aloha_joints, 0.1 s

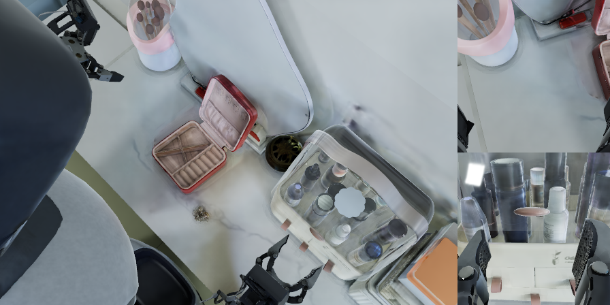R joints -129 -95 96 -120 -92 -8 -27, 329 -246 210, 99 1 14, 1 -100 0, 75. L joints 109 -80 -123 -134 50 -30 -61, 353 341 225, 78 -23 -58, -27 -96 1, 121. Camera 149 -224 1021, 26 25 -93, 70 -71 0
[1.902, -1.400, -2.141, -2.333, 0.879, -0.521, -1.069, 1.00, -2.245, -1.661, 1.672, -2.086, -1.614, -0.147, -0.475, 0.62]

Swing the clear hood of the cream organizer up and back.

[1.902, -1.400, -2.141, -2.333, 0.879, -0.521, -1.069, 1.00, -2.167, -1.650, 1.683, -1.934, -1.617, -0.138, -0.515, 0.62]
